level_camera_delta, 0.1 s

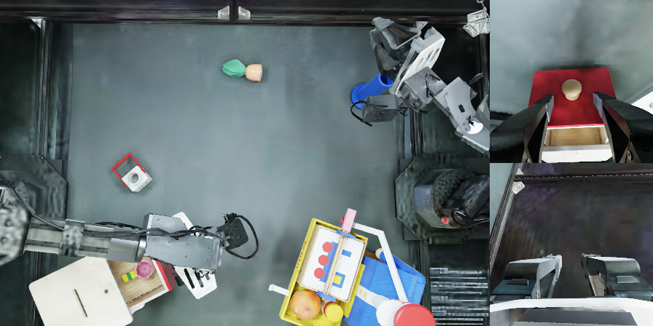R 242 573 289, -54 26 80, -15 -97 21, 22. L -120 754 -109, -35 93 -14, 43 2 -90, 44. Camera 835, 4 99 11, 100 -4 0

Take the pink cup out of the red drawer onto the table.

R500500500500500500501 L509464506500498497501
